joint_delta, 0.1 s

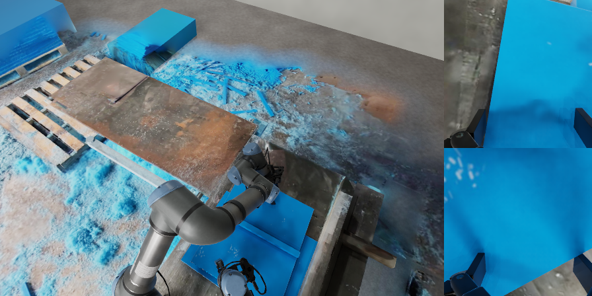R joints -32 -59 -156 -42 90 89, 247 17 66, 12 18 -98, -51 -84 -21, 88. L joints 80 -51 84 -125 -126 65, 685 -11 65, -8 -59 -81, -96 -16 22, 86. Camera 111 -58 1216, 49 31 -82, 53 -85 0

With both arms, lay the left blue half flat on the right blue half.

R510507495502491519499 L492497501509499506499
